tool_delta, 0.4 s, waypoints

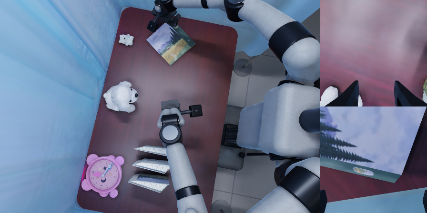R 37 1014 585, 27 96 3, -75 19 64, 90. L 45 868 97, 11 99 11, 13 10 -99, 33. Camera 1085, -1 99 15, 100 1 0

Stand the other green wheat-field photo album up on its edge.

R500500500499501500499 L543404557516503487490
